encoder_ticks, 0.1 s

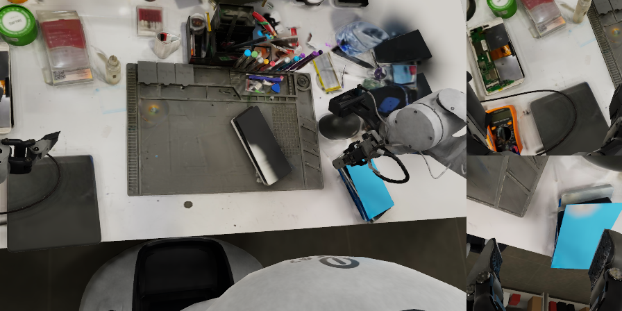R joints -8 -23 -10 -110 -9 20 69, 327 -300 104, -1 1 -100, 43 -90 -1, 91. L joints 110 -79 -121 -133 52 -30 -62, 351 345 225, 76 -22 -61, -28 -96 0, 120. Camera 154 199 856, 22 -28 -93, -6 -96 28
1958,1792,1933,801,1949,2278,2836,91,3299,1146,670,538,2640,1710,1347,120

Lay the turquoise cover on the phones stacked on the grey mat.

1961,1844,1930,801,1939,2236,2829,92,3299,1146,670,538,2640,1710,1347,120
